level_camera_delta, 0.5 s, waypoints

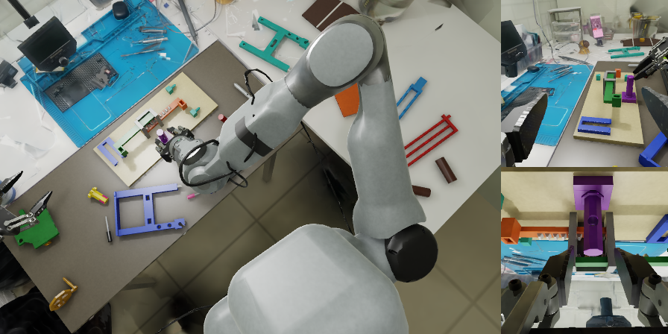R -229 976 353, -51 70 50, -70 0 -72, 38. L -480 860 198, 53 17 83, 85 0 -53, 79. Camera 1074, 0 96 26, 100 0 0

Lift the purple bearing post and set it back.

R493513509499501500501 L500500500500500500501
